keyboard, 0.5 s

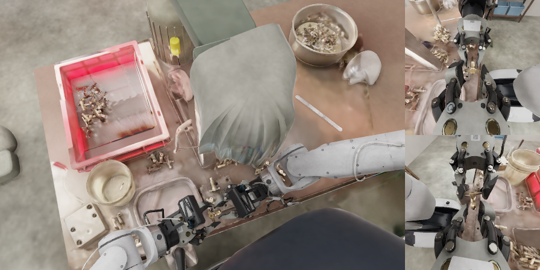R 45 795 106, -82 39 -41, -45 0 89, 24. L 24 777 94, 83 38 41, 45 -1 -89, 37. Camera 937, 0 92 38, 100 0 0

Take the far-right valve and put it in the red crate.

R> d7 r2 w3 z4 L> a22 r10 s7 x37
